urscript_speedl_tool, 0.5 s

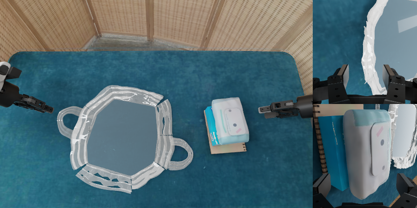R 404 702 226, -77 64 3, -64 -77 -3, 85. L -387 694 234, 53 84 -9, 82 -53 -21, 45. Camera 856, 2 94 35, 100 -2 0

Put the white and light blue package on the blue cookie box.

speedl(in_tool([0.000, 0.001, -0.027, 0.01, 0.01, 0.00]), a=5) # right
rq_move(0) # right
speedl(in_tool([-0.001, 0.001, -0.001, -0.01, -0.01, -0.01]), a=5) # left
rq_move(119) # left
